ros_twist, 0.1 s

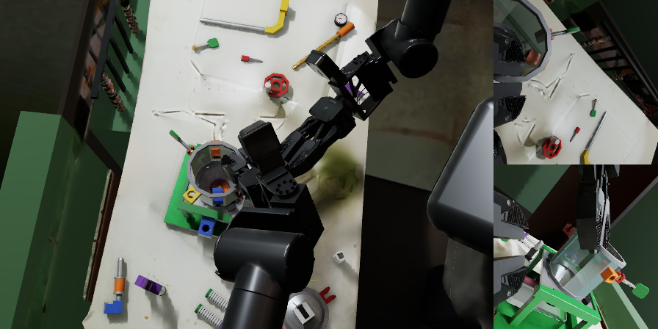R 308 -107 131, 50 85 -17, 54 -46 -70, 20. L 393 -88 192, 50 -49 -71, -71 -71 -1, 8. Camera 304 198 1105, 8 -29 -96, -97 -26 0

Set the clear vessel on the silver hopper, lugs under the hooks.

right_twist: {linear: {x: 0.000, y: 0.000, z: 0.000}, angular: {x: 0.00, y: 0.00, z: 0.00}}
right_gripper: {position: 0.021}
left_twist: {linear: {x: -0.008, y: 0.010, z: 0.000}, angular: {x: 0.00, y: 0.02, z: -0.24}}
left_gripper: {position: 0.000}
